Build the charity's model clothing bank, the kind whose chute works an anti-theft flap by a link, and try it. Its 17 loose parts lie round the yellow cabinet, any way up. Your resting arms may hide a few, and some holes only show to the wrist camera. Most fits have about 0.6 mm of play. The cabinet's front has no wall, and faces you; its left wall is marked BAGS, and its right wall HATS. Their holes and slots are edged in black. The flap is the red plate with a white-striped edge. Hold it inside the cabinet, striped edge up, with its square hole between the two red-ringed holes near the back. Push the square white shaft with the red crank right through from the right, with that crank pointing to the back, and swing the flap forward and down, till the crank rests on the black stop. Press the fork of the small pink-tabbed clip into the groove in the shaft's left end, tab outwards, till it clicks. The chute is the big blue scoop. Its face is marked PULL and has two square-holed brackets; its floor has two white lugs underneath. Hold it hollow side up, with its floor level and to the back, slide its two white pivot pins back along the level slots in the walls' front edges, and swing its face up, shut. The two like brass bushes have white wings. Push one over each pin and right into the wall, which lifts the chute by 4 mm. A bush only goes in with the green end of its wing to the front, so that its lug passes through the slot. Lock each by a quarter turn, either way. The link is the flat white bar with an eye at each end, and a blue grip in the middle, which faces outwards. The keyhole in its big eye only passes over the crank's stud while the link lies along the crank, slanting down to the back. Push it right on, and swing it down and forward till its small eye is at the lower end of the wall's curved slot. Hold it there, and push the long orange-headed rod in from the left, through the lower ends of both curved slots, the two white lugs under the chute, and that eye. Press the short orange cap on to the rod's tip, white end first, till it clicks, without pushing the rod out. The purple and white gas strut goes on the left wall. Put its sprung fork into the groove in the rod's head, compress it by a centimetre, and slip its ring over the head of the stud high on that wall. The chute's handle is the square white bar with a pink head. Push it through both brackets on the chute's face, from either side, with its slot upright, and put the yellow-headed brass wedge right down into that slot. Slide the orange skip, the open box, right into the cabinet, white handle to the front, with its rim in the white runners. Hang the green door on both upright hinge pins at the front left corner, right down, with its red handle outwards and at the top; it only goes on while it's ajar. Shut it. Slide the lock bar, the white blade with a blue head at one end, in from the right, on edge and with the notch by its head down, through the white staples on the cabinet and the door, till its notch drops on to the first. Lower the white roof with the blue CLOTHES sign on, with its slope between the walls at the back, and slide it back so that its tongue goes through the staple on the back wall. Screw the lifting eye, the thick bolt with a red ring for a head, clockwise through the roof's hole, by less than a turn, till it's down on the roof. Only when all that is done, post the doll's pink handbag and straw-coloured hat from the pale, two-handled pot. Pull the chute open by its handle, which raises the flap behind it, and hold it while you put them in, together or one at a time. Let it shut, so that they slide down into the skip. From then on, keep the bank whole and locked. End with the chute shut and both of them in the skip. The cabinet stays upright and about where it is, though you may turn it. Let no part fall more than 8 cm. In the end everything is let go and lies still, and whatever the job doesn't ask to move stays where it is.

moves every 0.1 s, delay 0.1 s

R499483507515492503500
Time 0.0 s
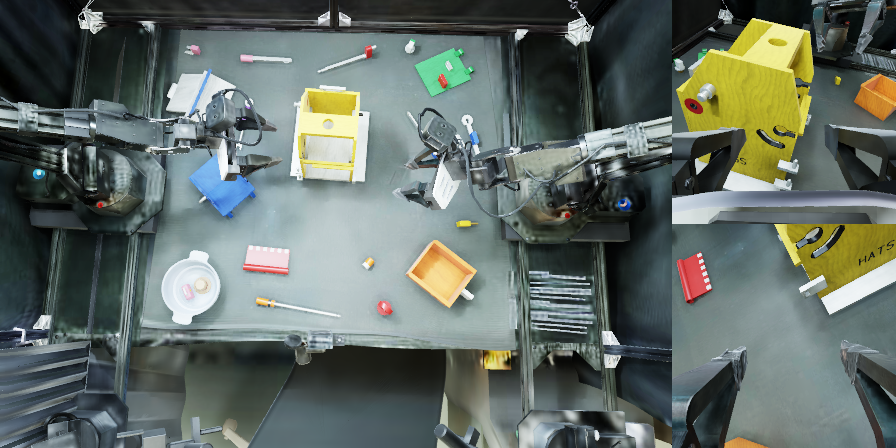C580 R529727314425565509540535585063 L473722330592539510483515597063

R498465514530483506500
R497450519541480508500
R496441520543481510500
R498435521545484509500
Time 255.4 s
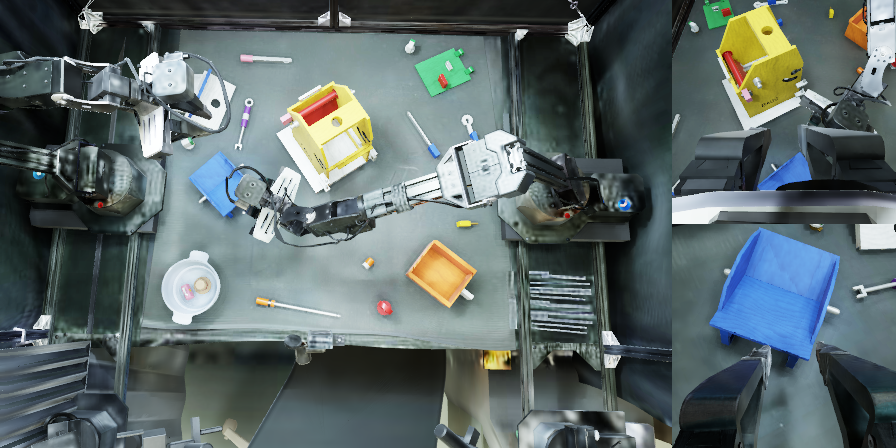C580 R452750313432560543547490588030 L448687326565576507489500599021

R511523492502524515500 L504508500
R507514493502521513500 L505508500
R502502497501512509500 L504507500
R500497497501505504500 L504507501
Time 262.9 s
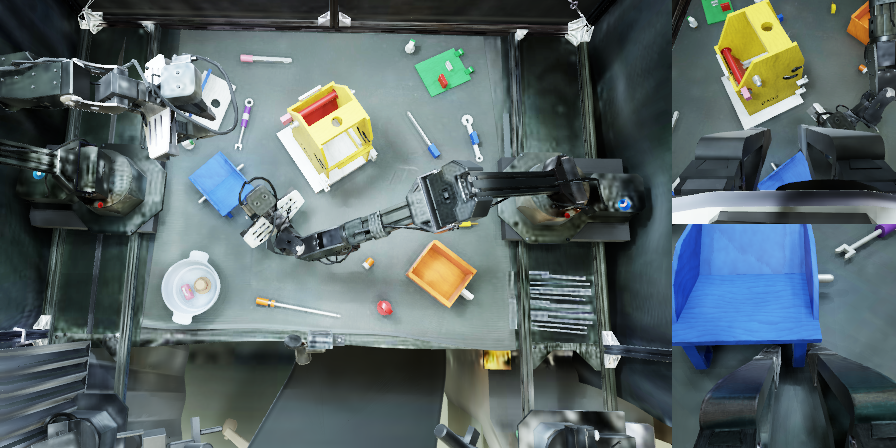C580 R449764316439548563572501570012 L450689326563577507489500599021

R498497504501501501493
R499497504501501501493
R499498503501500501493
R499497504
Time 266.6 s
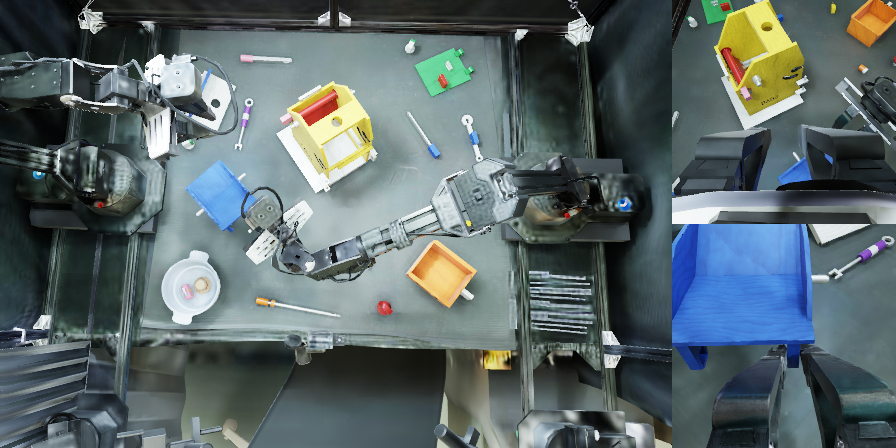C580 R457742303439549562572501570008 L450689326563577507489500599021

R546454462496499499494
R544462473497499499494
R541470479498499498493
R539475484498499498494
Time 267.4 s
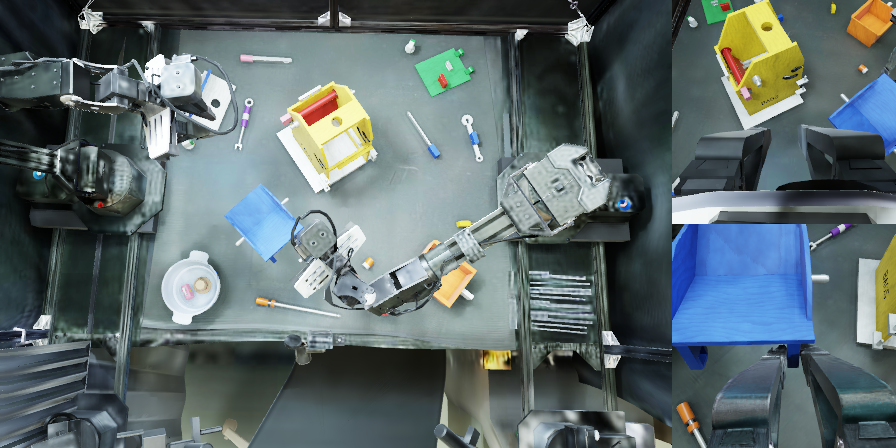C580 R482723287440556558571503571008 L450689326563577507489500599021

R531487494
R533490497499500499494
R537493502499501499494
R543492504498501499494
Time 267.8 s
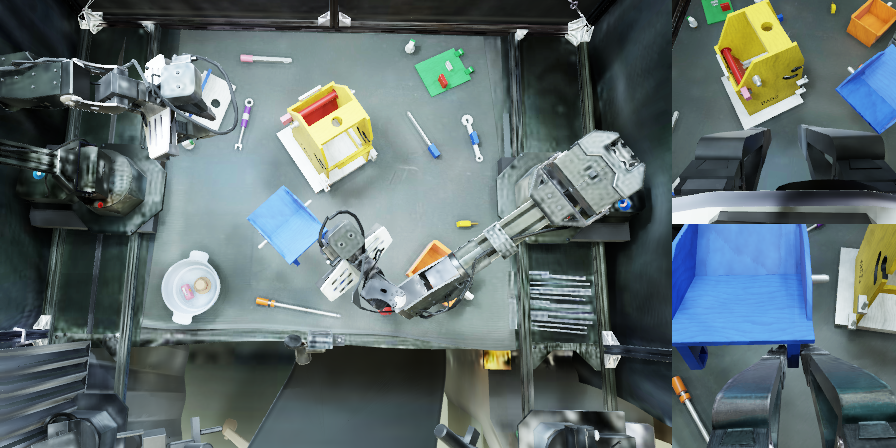C580 R493719286441557557571504570008 L450689326563577507489500599021

R532493503
R532497507500501500494
R535502513501502499494
R540503516501503499494
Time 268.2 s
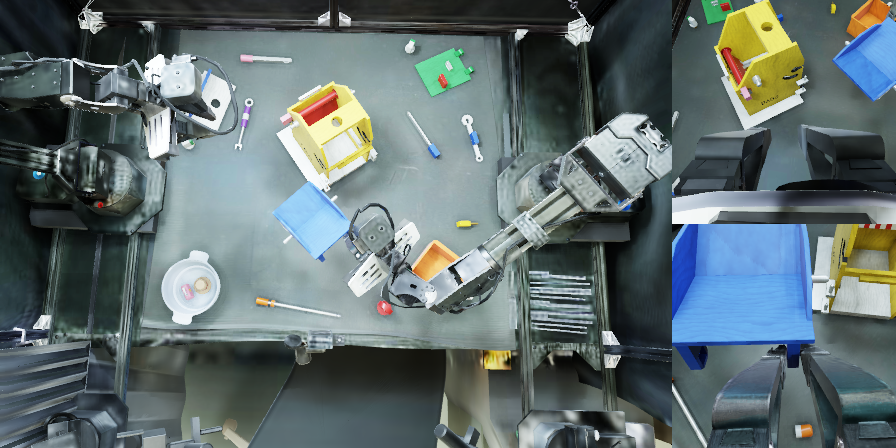C580 R505717288442559557572504569008 L450689326563577507489500599021

R530502512
R528506515502502500494
R529510521502503500494
R531512526503504500494
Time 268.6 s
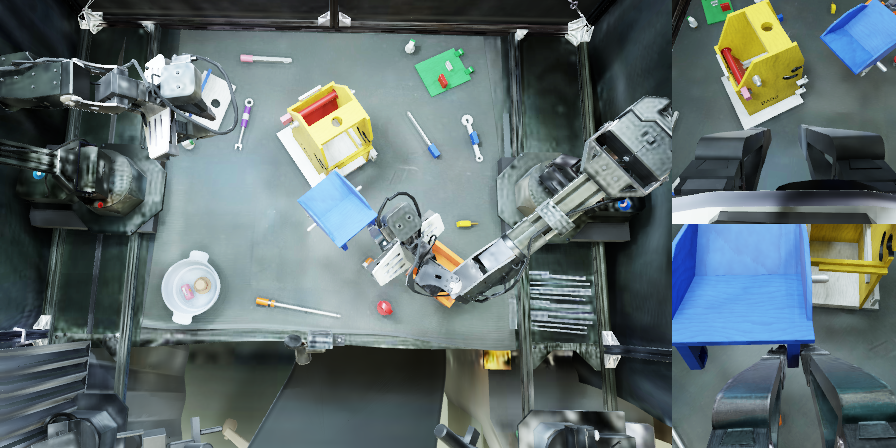C580 R515719293444559559575504566008 L450689326563577507489500599021

R522509520503503500493
R520513522504504500494
R518515526505505501494
R518515529505506501494
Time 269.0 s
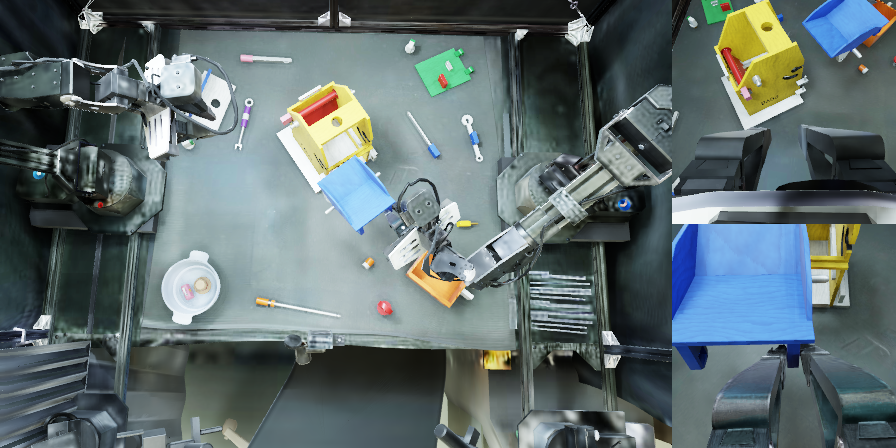C580 R523722301447557563578504562008 L450689326563577507489500599021

R515514527505505500494
R510510520504504499494
R502508516503502499494
R497507515
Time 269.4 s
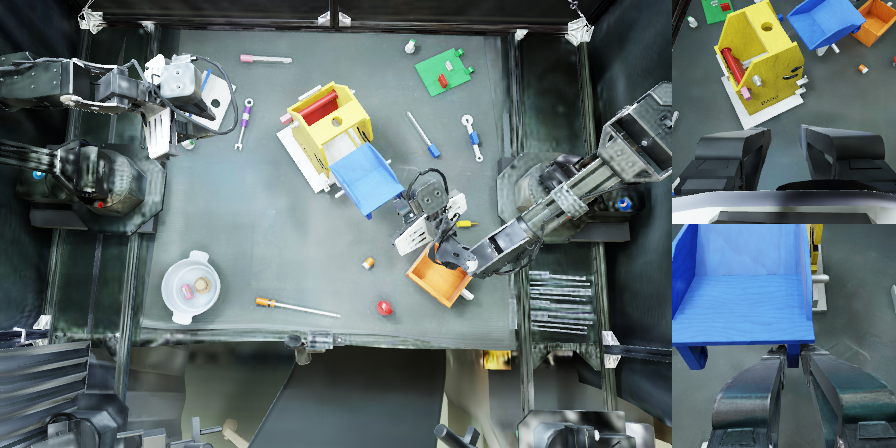C580 R527725307450555567581503558008 L450689326563577507489500599021

R496506513
R497507513
R497507511
R497508511
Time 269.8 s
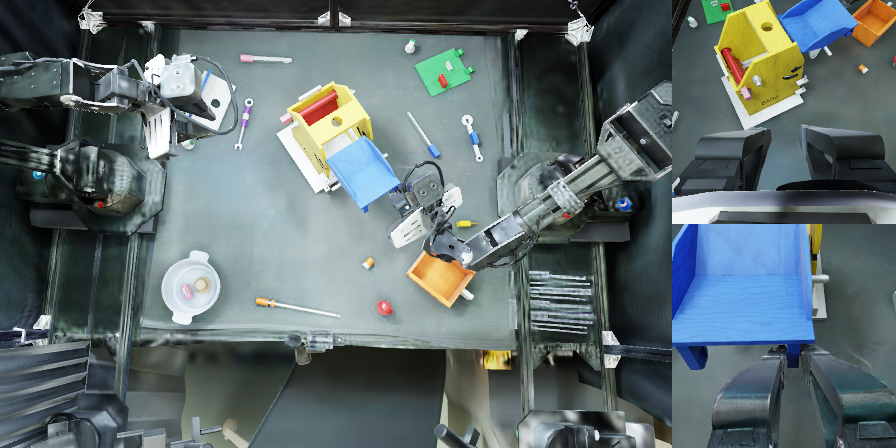C580 R525726310450554567581503558008 L450689326563577507489500599021

R498508512
R497508513
R498509514502501498493
R499508513502501498493
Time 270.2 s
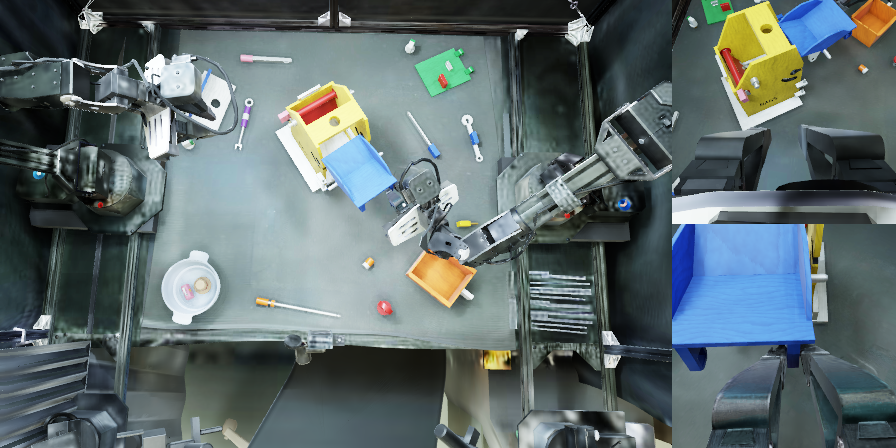C580 R524727312449554566581504559008 L450689326563577507489500599021

R501508512503502498493
R503508511503502498493
R503508510502502498493
R504507510502502498493
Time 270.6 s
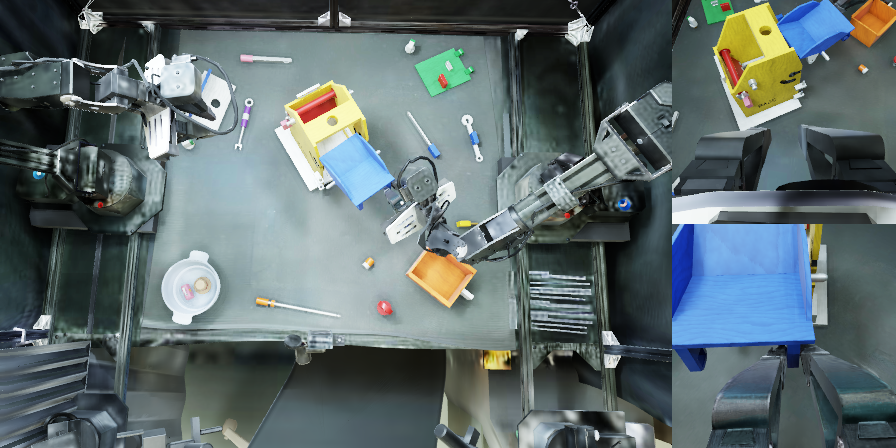C580 R523727313448554566580504560008 L450689326563577507489500599021

R504507509502502497493
R504507509502502497493
R504506509502503498493
R504506508502502498493
R504507509502502497493
R504507509502502497493
R504506509502503498493
R504507509502503498493
R504506509502502498493
R504507509502502497493
R503506509502502498493
R503506509502503498493
R504507509502502497493
R504507509502502497493
R504507509502502498493
R504507509502502498493
R504507509502503497493
R504506509502503497493
R503506509502503498493
R503506509502503498493
R504506509502502498493
R504506505501502498493
R504504502
R504504502
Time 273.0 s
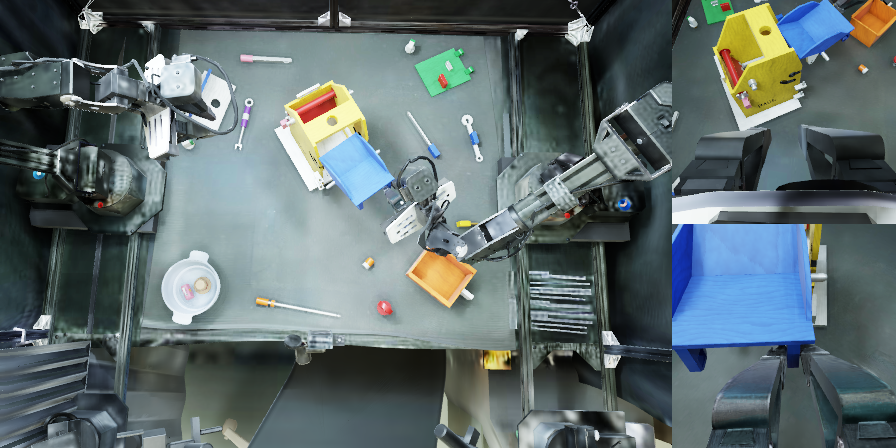C580 R523727313448554566580504560008 L450689326563577507489500599021

R504503499
R502501496
R501501497
R500503496501503499493
